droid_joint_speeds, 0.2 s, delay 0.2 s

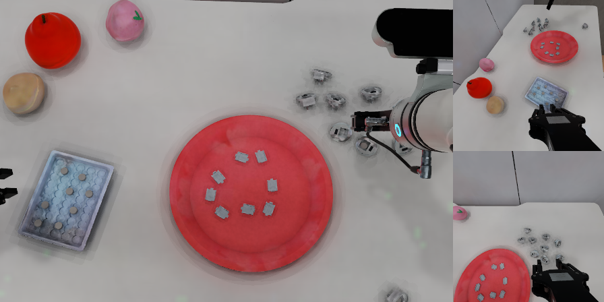R joints 47 93 -126 -97 36 83 64, 408 -159 126, 40 0 -92, 2 -100 0, 41. L joints -40 -49 177 74 3 33 -54, 320 331 109, 25 -41 -88, -93 -34 -10, 21. Camera 109 38 780, 36 1 -93, 2 -100 0

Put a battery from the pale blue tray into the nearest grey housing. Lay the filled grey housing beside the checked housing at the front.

[0.34, 0.05, 0.20, 0.67, 0.55, 0.12, -0.38, 0.35, -0.43, -0.16, 0.00, -0.20, 1.08, 0.38, -0.97, 0.69]
